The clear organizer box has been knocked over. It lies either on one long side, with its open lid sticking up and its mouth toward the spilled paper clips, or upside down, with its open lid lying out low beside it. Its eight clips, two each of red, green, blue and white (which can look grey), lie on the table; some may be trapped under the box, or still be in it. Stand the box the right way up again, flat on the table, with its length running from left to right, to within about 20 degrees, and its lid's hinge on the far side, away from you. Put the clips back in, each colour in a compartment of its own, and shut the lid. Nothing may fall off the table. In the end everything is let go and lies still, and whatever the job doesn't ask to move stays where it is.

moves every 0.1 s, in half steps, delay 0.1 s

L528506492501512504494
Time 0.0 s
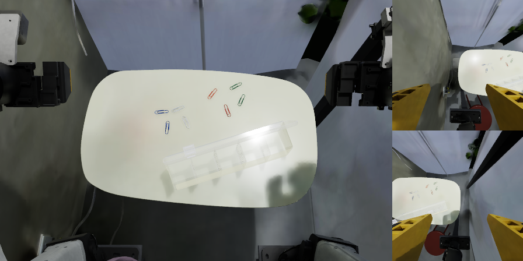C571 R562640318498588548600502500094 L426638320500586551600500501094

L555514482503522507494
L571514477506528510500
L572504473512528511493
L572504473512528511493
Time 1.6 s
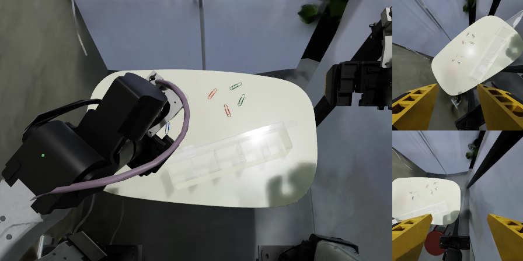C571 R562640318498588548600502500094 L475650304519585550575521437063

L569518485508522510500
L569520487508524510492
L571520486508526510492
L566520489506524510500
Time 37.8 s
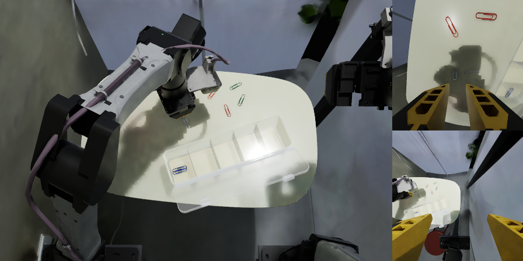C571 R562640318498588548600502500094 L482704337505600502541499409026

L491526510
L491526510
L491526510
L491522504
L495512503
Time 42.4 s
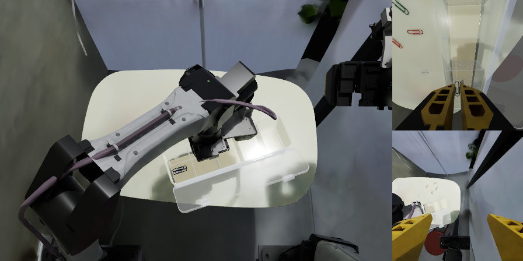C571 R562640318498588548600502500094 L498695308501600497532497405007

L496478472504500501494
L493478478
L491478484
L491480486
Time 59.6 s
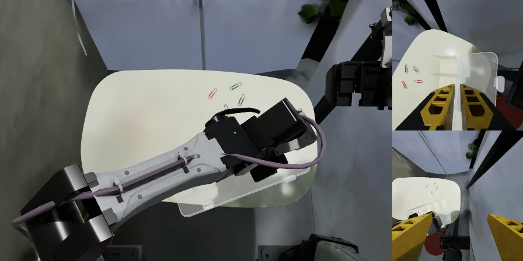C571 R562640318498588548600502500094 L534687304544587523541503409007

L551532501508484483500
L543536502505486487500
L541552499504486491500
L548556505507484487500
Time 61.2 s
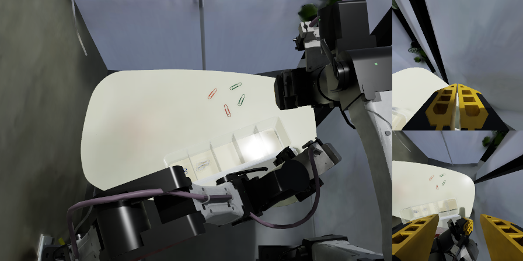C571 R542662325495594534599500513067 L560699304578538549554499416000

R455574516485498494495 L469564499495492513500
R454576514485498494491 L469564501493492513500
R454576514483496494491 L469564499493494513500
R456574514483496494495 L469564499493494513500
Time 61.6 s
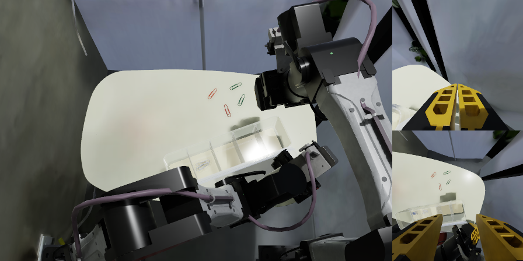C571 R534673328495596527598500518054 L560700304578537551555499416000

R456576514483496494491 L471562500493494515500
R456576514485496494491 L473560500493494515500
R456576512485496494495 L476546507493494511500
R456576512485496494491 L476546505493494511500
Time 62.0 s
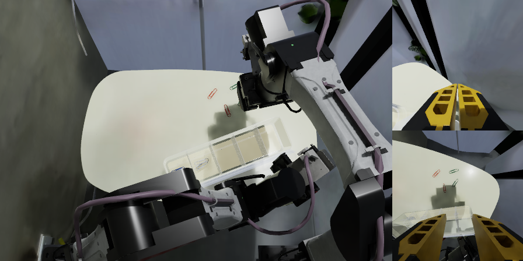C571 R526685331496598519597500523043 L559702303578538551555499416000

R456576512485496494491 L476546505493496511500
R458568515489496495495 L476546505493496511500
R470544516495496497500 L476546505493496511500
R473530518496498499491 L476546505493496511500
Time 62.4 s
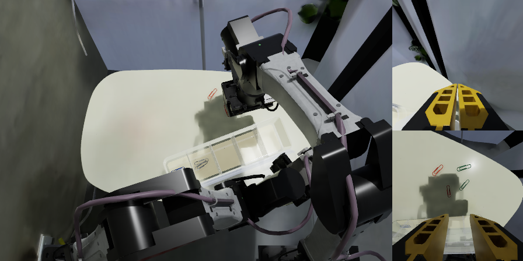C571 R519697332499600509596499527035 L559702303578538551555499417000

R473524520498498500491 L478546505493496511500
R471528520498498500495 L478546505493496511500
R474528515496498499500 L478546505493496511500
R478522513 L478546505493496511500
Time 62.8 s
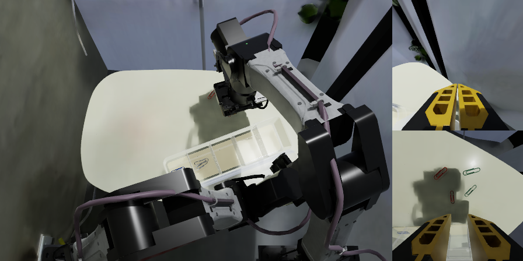C571 R516702334500600506596499529026 L559702303578538551555499417000

R480516514500500502500 L476546505493496511500
R482514514500500502500 L478546505493496511500
R482514514 L478546505493496511500
R481516512498498501500 L478546505493496511500
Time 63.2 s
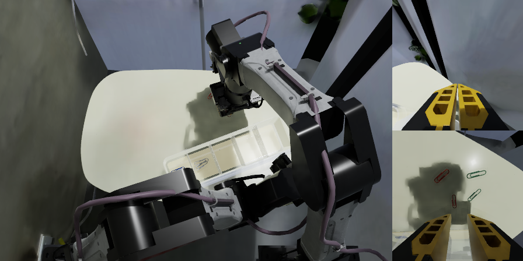C571 R515705335500600505595498530026 L559702303578538551555499417000

R479516510 L478546505493496511500
R484512509 L478546505493496511500
R486506507 L478546505493496511500
R488502507 L478546505493496511500
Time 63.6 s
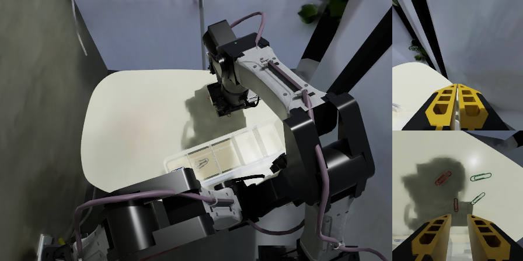C571 R513707335500600504595499530026 L559702303577538551555499417000

R488502507 L478546505493496511500
R488502507 L478546505493496511500
R488502507 L478546505493496511500
R492504506 L478546505493496511500
R495502503 L478546505493496511500
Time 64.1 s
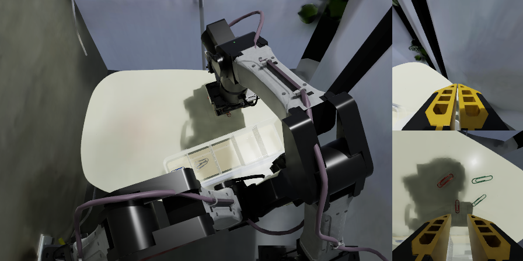C571 R512707336500600504595499531026 L559702303577538551555499417000

L478546505493496511500
L478546505493496511500
L478546505493496511500
L478546505493496511500
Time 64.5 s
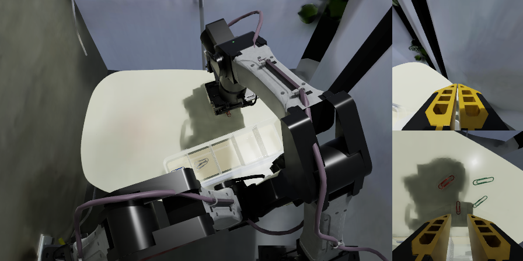C571 R512707336499600504595499530026 L559702303577538551555499417000

L478546505493496511500
L500500500500500500500
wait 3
L498492501
L496480501
L494468501
L491456502
L469438499
L449418499504504493500
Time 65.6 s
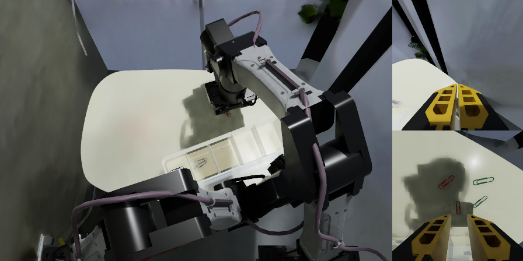C571 R512707336499600504595499530026 L557704302575542550555500417000

L460416503505504489500
L457414509505506487500
L446424502505508487500
L431424498507512489500
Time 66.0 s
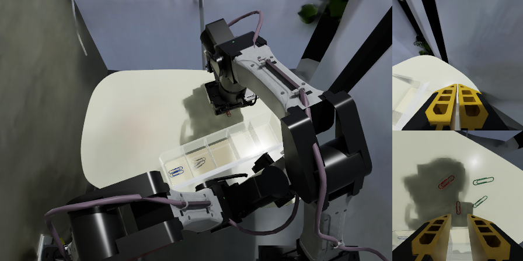C571 R512707336499600504595499530026 L547700302574544550556500417000

L459428499507512487500
L461432501509512488500
L449440499508514492500
L430440502508514492500
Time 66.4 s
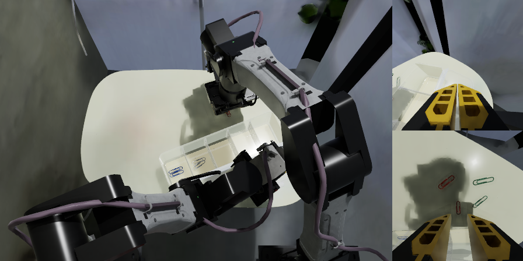C571 R512707336499600504595499530026 L536697302575544549555498416000

L458438503509512488500
L459442499509514488500
L447452498508516492500
L430450502508516492500
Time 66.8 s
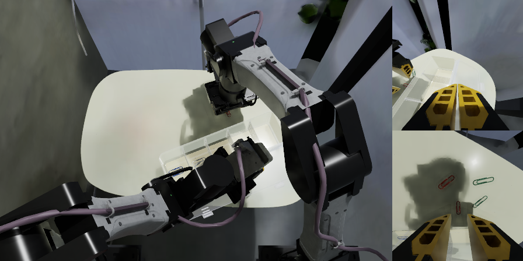C571 R512707336499600504595499530026 L523695303576545547554497416000

L459448501510516490500
L460450495510518490500
L450454495510518490500
L431452498512518491500
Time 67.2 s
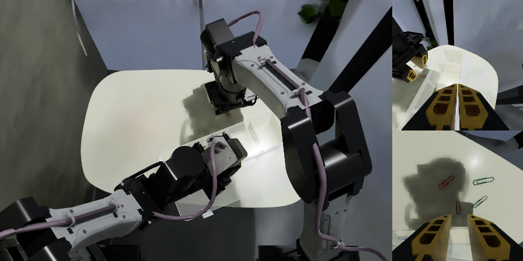C571 R512707336499600504595499530026 L513693304577546545552496415000

L460452497513518489500
L461454493514520491500
L450458493512522493500
L431456496514520493500
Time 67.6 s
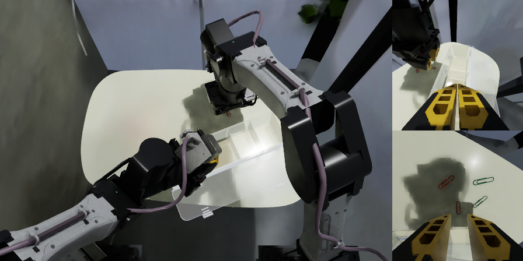C571 R512707336499600504595499530026 L501692305577546544551495414000

L463450493517522490500
L465454492519524490500
L452460495516524491500
L434458501516522491500
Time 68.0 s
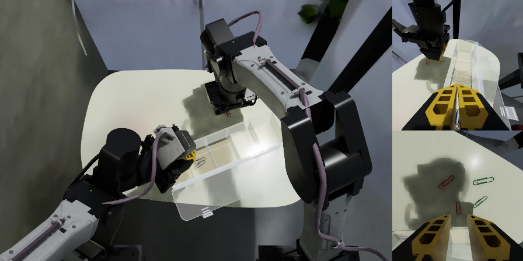C571 R512707336499600504595499530026 L490691306578547542550493414000

L464452496521524490500
L473444510527528490500
L465440529529528490500
L446442545529526490500
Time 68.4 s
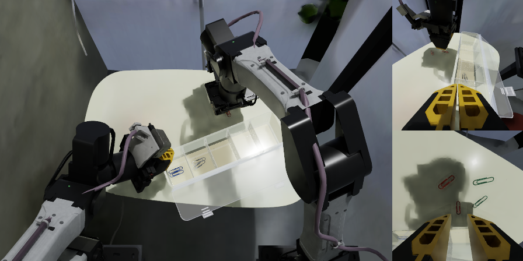C571 R512707336499600504595499530026 L478694307579549537548487413000

L469440536533526491500
L477440546539526492500
L472448559537524492500
L458456576532520493500
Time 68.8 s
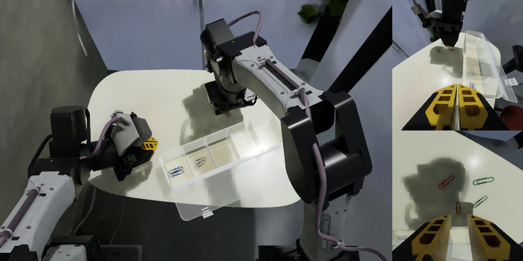C571 R512707336499600504595499530026 L471693311581548533544486411000

L472454557532518495500
L473452562536518496500
L467456572534518495500
L455464588532516495500
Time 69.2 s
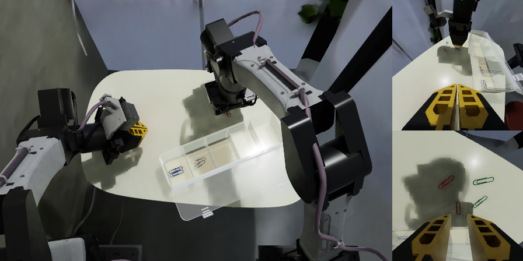C571 R512707336499600504595499530026 L465694319583547529539486409000

L470462569534514495500
L470462569536514496500
L466464576532514495500
L454472592530512497500
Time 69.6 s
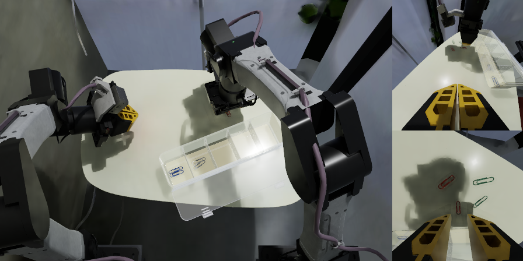C571 R512707336499600504595499530026 L460696328585547525535486407000

L465468570531510497500
L474478570531510497500
L477490575528510496500
L475500582526510496500
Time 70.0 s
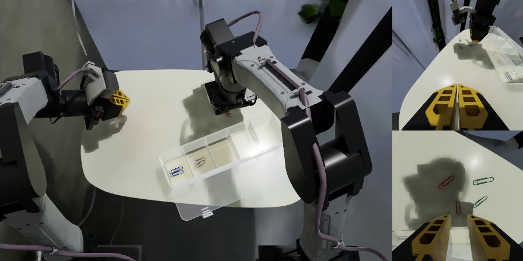C571 R512707336499600504595499530026 L455699338585547523531489406000

L479492563524506495500
L490490551526506496500
L498490545524504495500
L500494543522504495500
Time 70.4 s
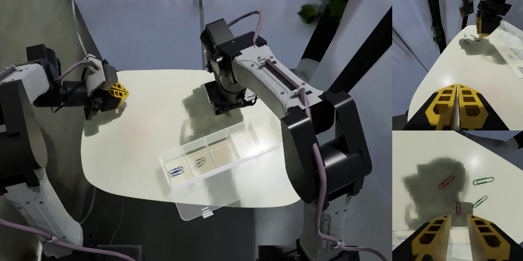C571 R512707336499600504595499530026 L453706344586547521528490405000

L503490542520504494500
L503484540520504494500
L505480540522504495500
L508478537520504494500
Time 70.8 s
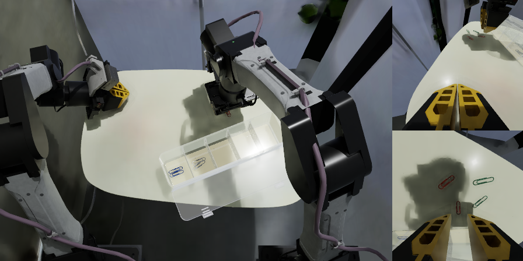C571 R512707336499600504595499530026 L452710346586547521528490405000

L508478537520504494500
L508478537518504494500
L508478537518504494500
L506472534518504494500
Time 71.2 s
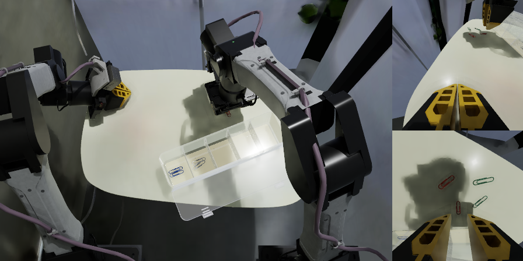C571 R512707336499600504595499530026 L453712348586547520527491404000

L506472528518504494500
L504472526515504495500
L504472526515504495500
L504472526515502495500
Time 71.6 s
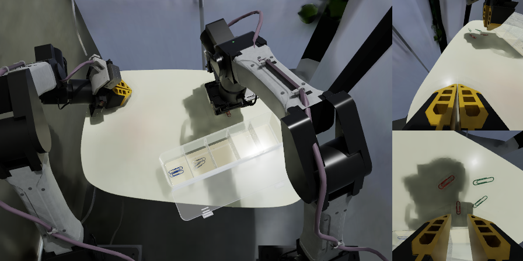C571 R512707336499600504595499530026 L453712349587546520527492404000

L503472523517502496500
L504474519513502495500
L503474515511502496500
L502480511509502498500
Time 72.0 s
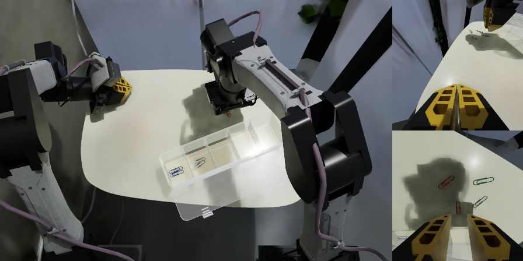C571 R512707336499600504595499530026 L453711351587544522526495404000

L503488503505502497500
L502490500
L500492500
L500496502
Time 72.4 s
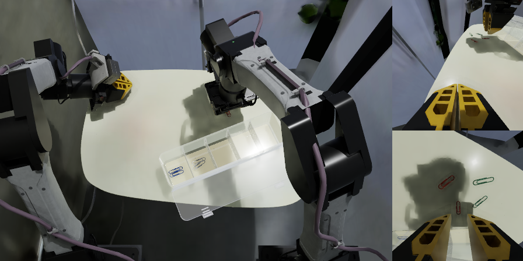C571 R512707336499600504595499530026 L454709352588542522526497403000

L500496502
hold
hold
hold
R499520496
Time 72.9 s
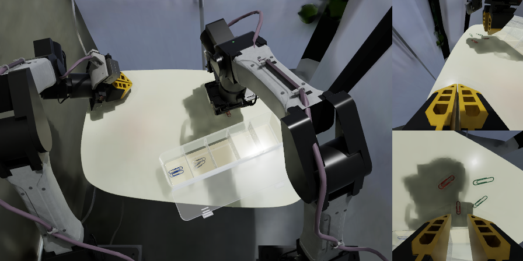C571 R512707336499600504595499530026 L454709352588542522525498403000

R499538494
R501548488
R507554477493500496500
R509542479493500496500
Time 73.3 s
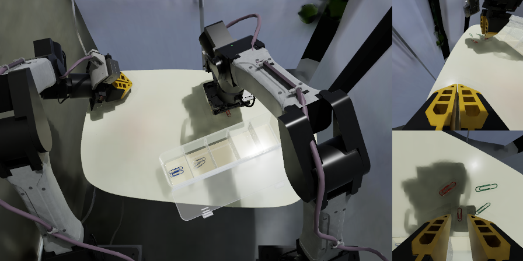C571 R511710338498600507595500531026 L454709352588542522525497403000

R508528483495500497500
R508520483
R508518483
R508518483
R508518483
R508518483
R508518483
R508518483495500497475
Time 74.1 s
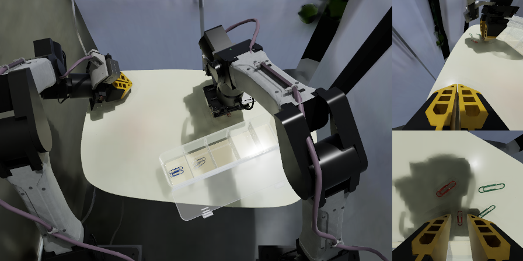C571 R511713337498600506595500531026 L454709352588542522525497403000

R508520483495500497475
R506518481494500499493
R506516481494500499494
R506516481492500498494
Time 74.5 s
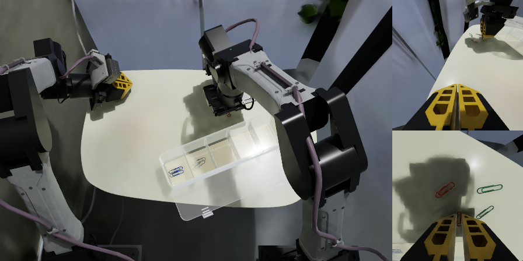C571 R511713338499600507595499531007 L454709352588542522525497403000

R506516481492500498494
R506496481494500499494
R506476481494500499494
R503440488
R495404503
R486396524507516506494
R484404525513532507494
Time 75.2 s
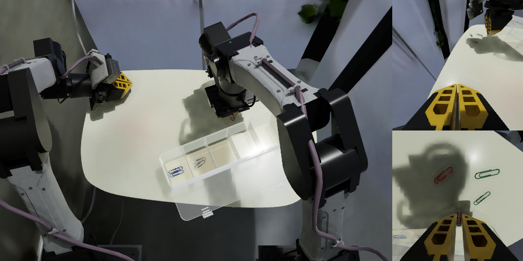C571 R512707335502600500595498531007 L454709352588542522525498403000

R491420512509546506494
R494424507507552506494
R494422509509556506494
R494424507509558506494
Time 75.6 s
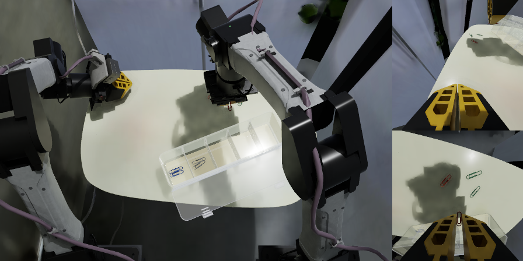C571 R511698336503600500599497512007 L454709352588542522525498403000

R494430499509558506494
R494436492509560506494
R494442482509560504494
R493446476509560504494
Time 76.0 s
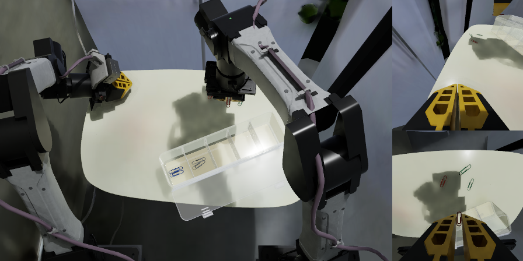C571 R511693335503600499599496485007 L454709352588542522525498403000

R495454468509560506494
R498464456505560505494
R502478447503560503494
R502484445501560502494
